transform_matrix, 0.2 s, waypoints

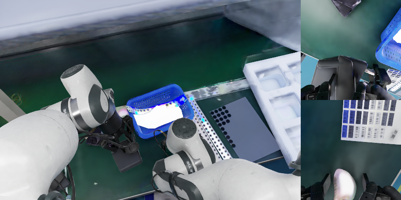R 262 -25 15, 0 0 -100, -92 -40 0, 63. L 330 141 161, -39 -25 -89, 54 -84 0, 39. Camera 37 141 1045, 44 -13 -89, -29 -96 0
right matrix: 0.401 -0.916 -0.004 0.262 -0.916 -0.401 -0.002 -0.025 0.000 0.004 -1.000 0.015; gripper: 0.063
left matrix: 0.751 0.535 -0.386 0.330 0.475 -0.845 -0.248 0.141 -0.459 0.003 -0.889 0.161; gripper: 0.039

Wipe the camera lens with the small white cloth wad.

right matrix: 0.401 -0.916 -0.002 0.262 -0.916 -0.401 -0.002 -0.025 0.001 0.002 -1.000 0.010; gripper: 0.064
left matrix: 0.751 0.536 -0.386 0.330 0.475 -0.844 -0.247 0.141 -0.458 0.002 -0.889 0.161; gripper: 0.000
